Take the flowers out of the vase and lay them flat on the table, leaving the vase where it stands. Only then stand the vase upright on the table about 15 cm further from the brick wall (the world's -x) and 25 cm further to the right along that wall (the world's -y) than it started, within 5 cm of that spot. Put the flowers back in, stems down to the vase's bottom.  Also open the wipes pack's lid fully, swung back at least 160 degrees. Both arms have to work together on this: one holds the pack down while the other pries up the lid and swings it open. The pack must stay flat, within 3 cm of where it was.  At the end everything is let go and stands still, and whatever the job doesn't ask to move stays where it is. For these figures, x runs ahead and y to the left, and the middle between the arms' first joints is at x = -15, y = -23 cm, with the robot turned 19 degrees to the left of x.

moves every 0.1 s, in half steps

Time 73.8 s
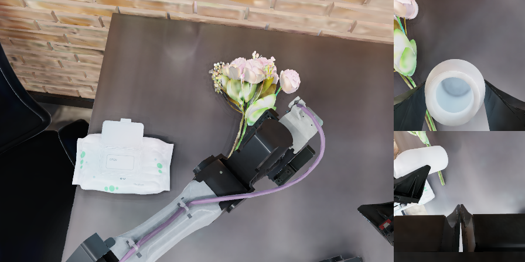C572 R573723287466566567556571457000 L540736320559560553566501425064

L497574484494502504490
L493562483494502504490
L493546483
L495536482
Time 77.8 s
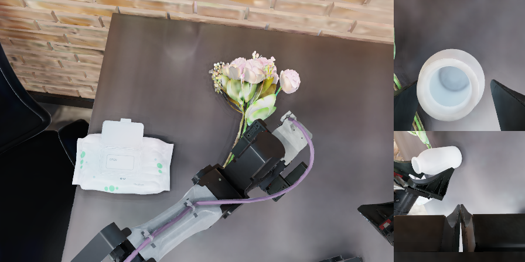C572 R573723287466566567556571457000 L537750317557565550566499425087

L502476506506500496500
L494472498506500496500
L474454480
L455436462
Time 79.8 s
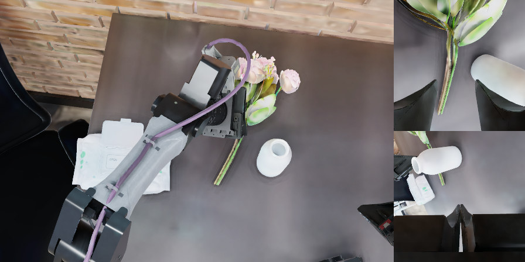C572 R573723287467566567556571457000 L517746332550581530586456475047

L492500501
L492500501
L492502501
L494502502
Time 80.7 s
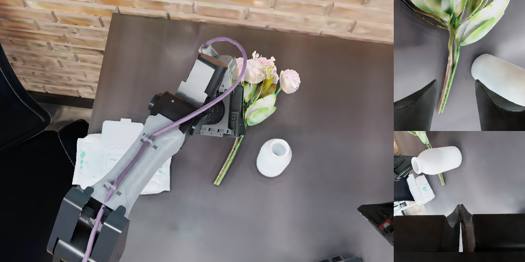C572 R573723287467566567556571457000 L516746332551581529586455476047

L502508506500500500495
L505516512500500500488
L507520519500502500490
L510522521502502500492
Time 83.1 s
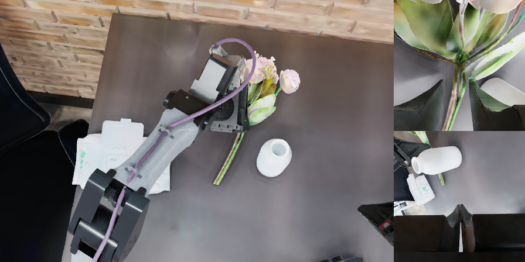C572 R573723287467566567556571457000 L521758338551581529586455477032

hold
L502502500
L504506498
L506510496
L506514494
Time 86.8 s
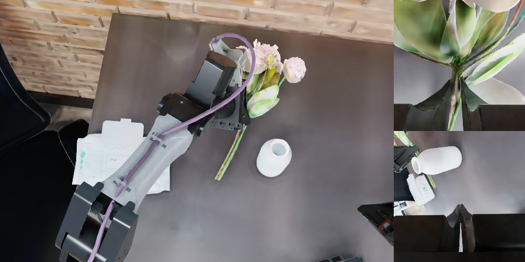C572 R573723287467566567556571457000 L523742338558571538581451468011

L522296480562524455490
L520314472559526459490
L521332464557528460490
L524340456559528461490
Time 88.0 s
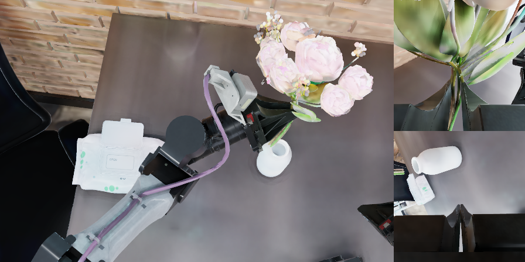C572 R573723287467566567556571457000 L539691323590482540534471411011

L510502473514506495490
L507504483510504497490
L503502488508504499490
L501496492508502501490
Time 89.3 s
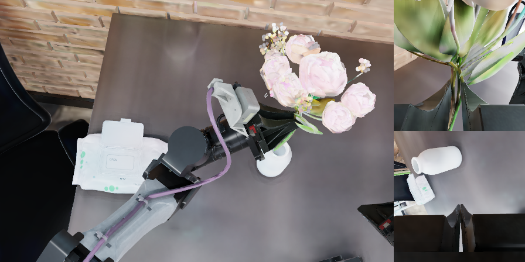C572 R573723287467566567556571457000 L541694321591479537532475409011

L498488498
L498488498
L498488498
L498488498
L498488498
L498490498
L500492498
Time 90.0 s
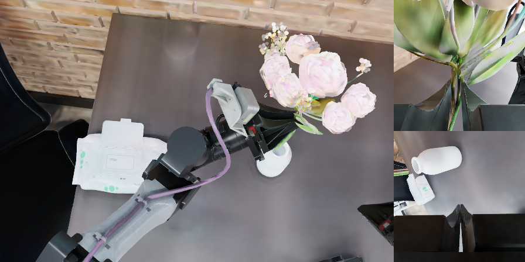C572 R573723287467566567556571457000 L541693320590479537532475408011

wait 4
L500502502
L502504504
L506510504
L508516507
L511524509
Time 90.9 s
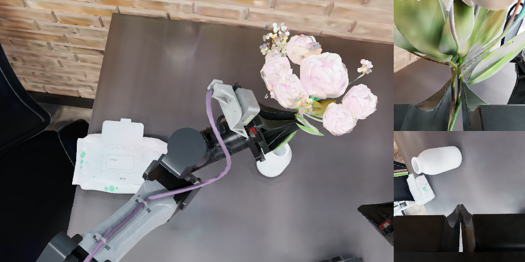C572 R573723287467566567556571457000 L541692320591478536531476408011

L513534511
L511548513
L509562515494500504490
L507570515494500504490
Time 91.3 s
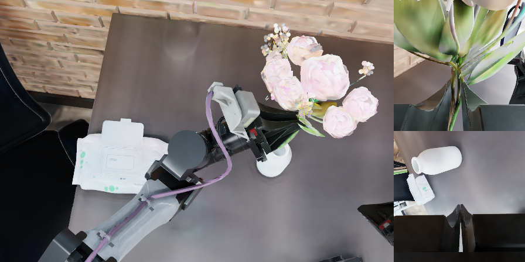C572 R573723287467566567556571457000 L542692320590474535530478407011

L505576512492500505490
L501598510489498507490
L497614510489498507490
L495628512489498507490
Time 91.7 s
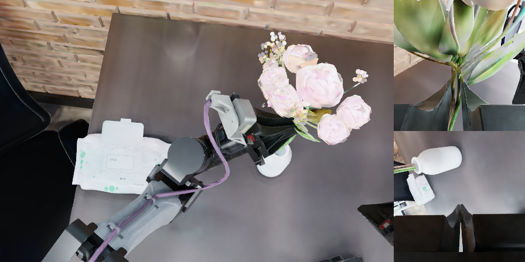C572 R573723287467566567556571457000 L541698319590473535530479407011

L493638511489498509490
L493638508493498511490
L494634506497496512490
L496616504501496514490
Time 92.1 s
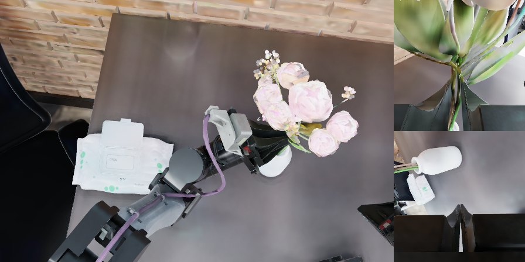C572 R573723287467566567556571457000 L541713319590474535531481407011

L498602502501496514490
L498584502503496512490
L500578502505494512490
L502578500503496512490
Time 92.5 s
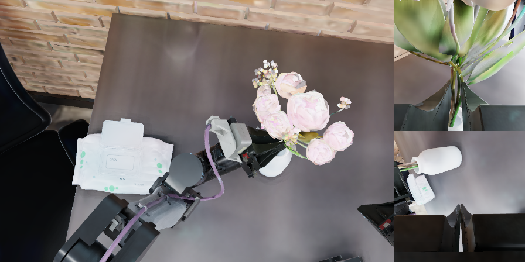C572 R573723287467566567556571457000 L541719319590475535533486406011

L504574498503496512490
L502568500499496510490
L500562502497496510490
L498556504495496508490
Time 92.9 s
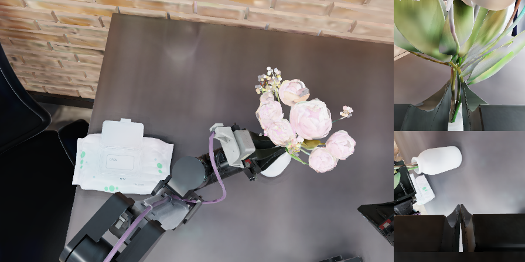C572 R573723287467566567556571457000 L541722318591476534533491406011

L498552504495496508490
L498550504494496506490
L498550504492496505490
L498552504492496505490
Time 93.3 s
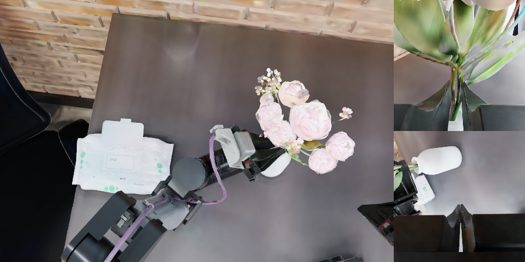C572 R573723287467566567556571457000 L541725318591477535534491406011

L498544504492496505490
L498522504
L498516502
L498516500
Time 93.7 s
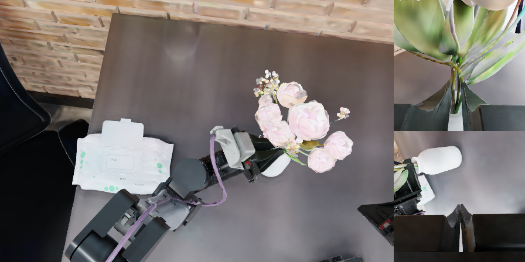C572 R573723287467566567556571457000 L541726319590477536535490407011

L498516500
L498516500
L500516500
L500516500
L500514500
L500514500
L500514500
L500514500
L500514500
L500512500
L498510500
L500510500
L500510500
L500510500
L500510500
L498510500
L500510500
L500510498
L498510500
L500510500
L500510500498502502514
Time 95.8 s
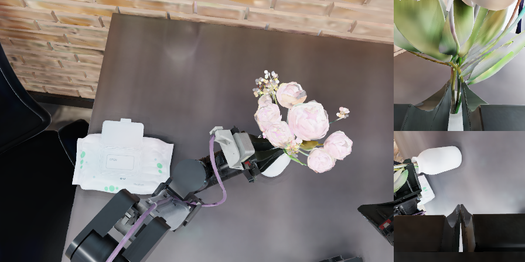C572 R573723287467566567556571457000 L541726319590477537535490407012

L498510500498502502512
L500510500498502502509
L500512498
L500510498
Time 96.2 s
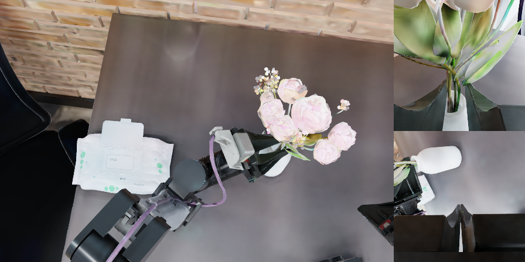C572 R573723287467566567556571457000 L541726319590476537535490407022

L500510500
L500510500
L500510500
L494510498
L488510495
L475512488
L463510481
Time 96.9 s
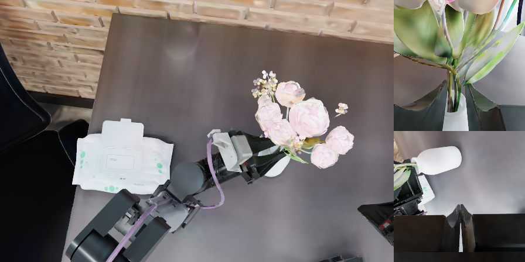C572 R573723287467566567556571457000 L540727318590476537535491407022

L450508478495502508500
L442502475497502510500
L428484466498504520521
L415466457502506528521
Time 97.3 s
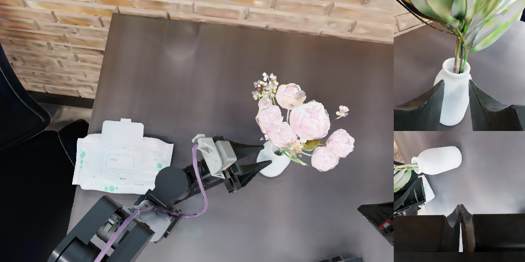C572 R573723287467566567556571457000 L529736313591493540539484409036

L417434459514508527525
L430360474537508511514
L455354486542508501512
L469382490536508499505
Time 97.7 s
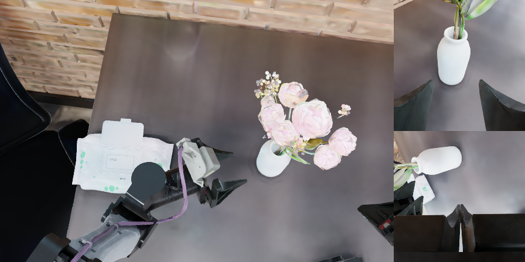C572 R573723287467566567556571457000 L517732308592508539539489409058

L484408497530506496500
L492416499527504492500
L498416504527504488500
L498418504525504488500
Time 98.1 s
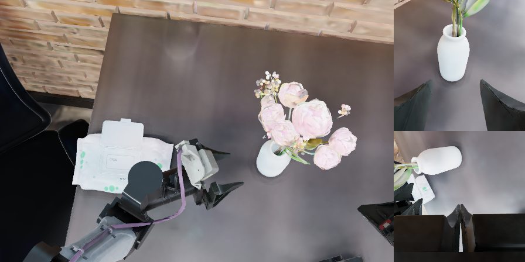C572 R573723287467566567556571457000 L516732307592510537538492408060

L498418504523502488500
L498416506523502488500
L500424504521502488500
L502442504517502491500
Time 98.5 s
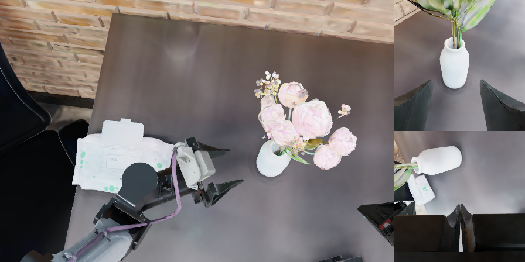C572 R573723287467566567556571457000 L516725307593504537537497407060

L502464504508500495500
L502478504504500496500
L502484506
L504488506
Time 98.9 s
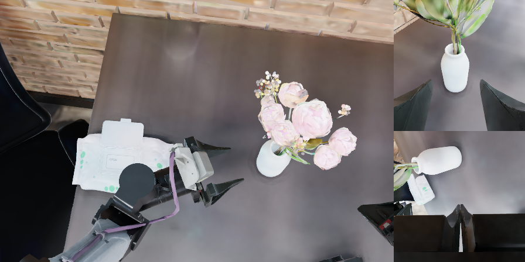C572 R573723287467566567556571457000 L516722308593502537537499407060

L504490504
L502494502
hold
hold
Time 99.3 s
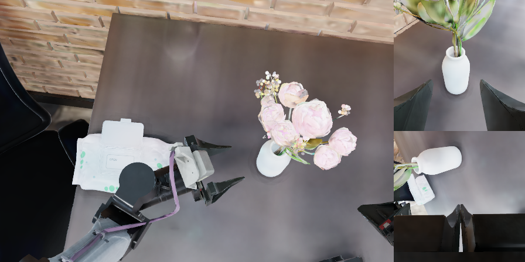C572 R573723287467566567556571457000 L516722308593501537537500407060

hold
hold
hold
hold
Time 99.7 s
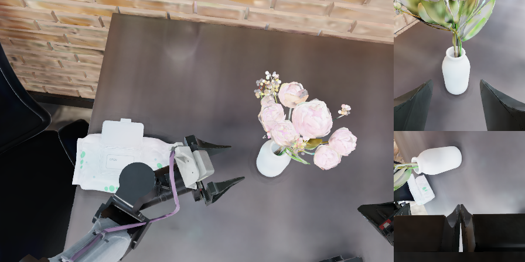C572 R573723287467566567556571457000 L516722308593501537537500407060

hold
hold
hold
hold
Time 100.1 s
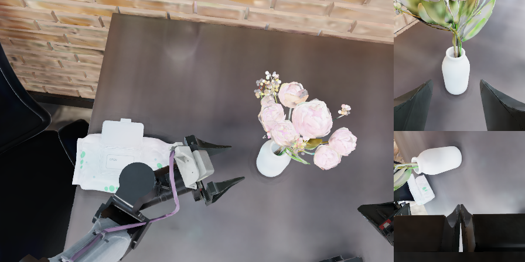C572 R573723287467566567556571457000 L516722308593501537537499407060

hold
hold
hold
hold
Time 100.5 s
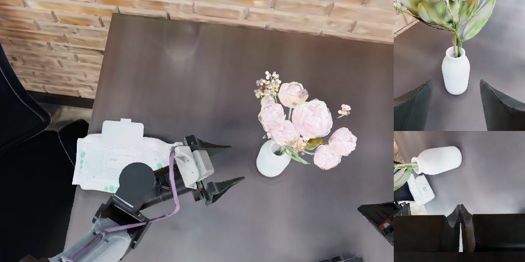C572 R573723287467566567556571457000 L516722308593501537537499407060

done
